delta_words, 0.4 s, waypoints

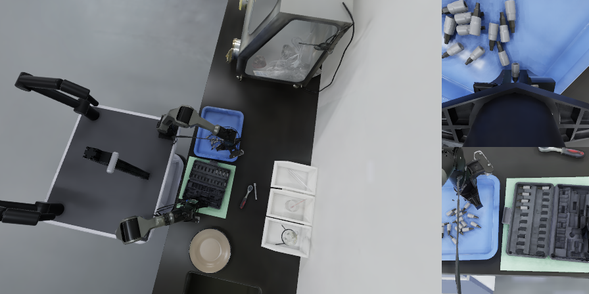R -128 1307 40, 10 94 34, 99 -5 -15, 0. L 63 1316 346, 1 100 0, 92 -1 40, 11. Camera 1337, 1 97 26, 100 -1 0

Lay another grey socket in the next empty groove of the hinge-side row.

R left 3 down 11 tipnear 1 tipleft 1 L left 5 up 53 near 14 tipnear 2 ccw 11 tipright 4 close 7
